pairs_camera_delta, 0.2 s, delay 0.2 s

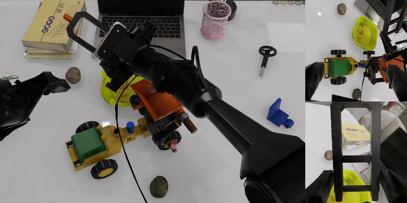R -83 -116 702, -57 -33 75, 54 -84 3, 65. L -202 2 565, 27 -8 96, 78 -56 -27, 88. Camera 726, 0 -56 -83

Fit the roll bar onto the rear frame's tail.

R: position x=-35 y=+21 z=-37 rotation rx=+10.2 ry=-1.6 rz=+2.6 grip=-41 | L: position x=-3 y=-19 z=-19 rotation rx=+4.1 ry=+2.0 rz=-11.9 grip=+1
